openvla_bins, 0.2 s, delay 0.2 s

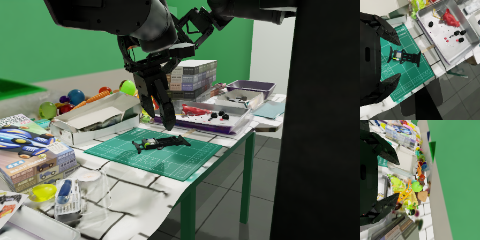R -110 -154 996, -71 65 27, 38 4 92, 95. L -50 27 754, 16 87 47, 49 34 -80, 95. Camera 307, 0 -95 -30

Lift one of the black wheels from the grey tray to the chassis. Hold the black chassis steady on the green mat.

133 142 124 113 145 121 255 128 128 128 128 128 128 255
